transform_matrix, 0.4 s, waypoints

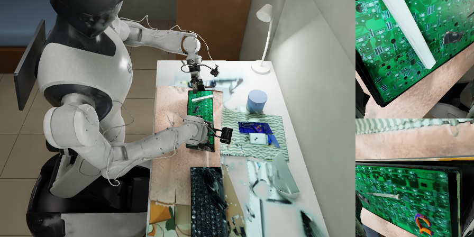R 442 27 67, 38 46 -80, -20 -81 -55, 120. L 403 299 73, 14 -66 -73, -23 -74 63, 120. Camera 290 -731 1116, 1 64 -77, 100 0 1
right matrix: 0.902 -0.196 0.384 0.442 -0.370 -0.810 0.455 0.027 0.222 -0.553 -0.803 0.067; gripper: 0.120
left matrix: 0.961 -0.234 0.144 0.403 -0.082 -0.744 -0.663 0.299 0.263 0.626 -0.734 0.073; gripper: 0.120

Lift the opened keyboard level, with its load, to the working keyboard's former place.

right matrix: 0.911 -0.172 0.374 0.455 -0.349 -0.806 0.479 0.037 0.219 -0.567 -0.794 0.055
left matrix: 0.957 -0.252 0.146 0.420 -0.085 -0.722 -0.687 0.281 0.278 0.645 -0.712 0.059
